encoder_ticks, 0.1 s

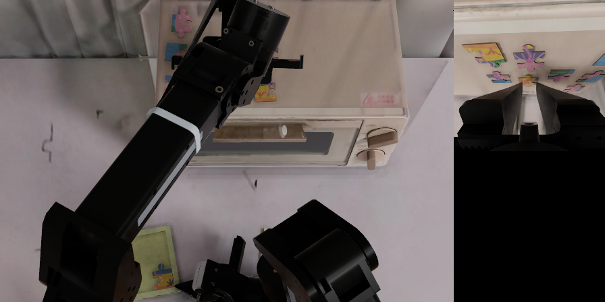R joints 32 146 37 84 -41 -18, 272 61 12, 23 91 -34, -97 24 0, 0. L joints -35 138 131 -44 -19 -20, 551 -31 226, 65 -5 -76, 7 100 0, 19. Camera 7 3 1112, 41 -1 -91, -3 -100 0
2409,3713,2473,3002,1586,1840,0,1655,3619,3539,1548,1829,1817,19

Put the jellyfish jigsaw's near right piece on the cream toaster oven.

2409,3713,2473,3002,1586,1840,0,1652,3626,3607,1498,1815,1813,20
